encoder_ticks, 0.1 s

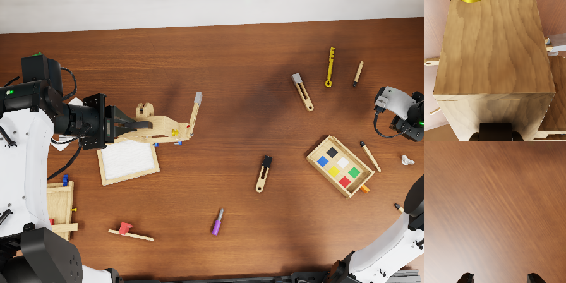R joints -31 115 89 -52 -8 -86, 375 -451 86, 25 2 -97, 79 -57 19, 27. L joints 10 95 87 -75 43 -77, 333 188 226, 20 -67 -72, 96 -1 27, 14. Camera 27 32 896, 37 -2 -93, -5 -100 0
1696,3351,3055,1455,1955,1073,27,2158,3129,3039,1198,2541,1169,14

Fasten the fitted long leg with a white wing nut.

1659,3387,3122,1366,2003,1097,26,2158,3129,3039,1198,2541,1169,0
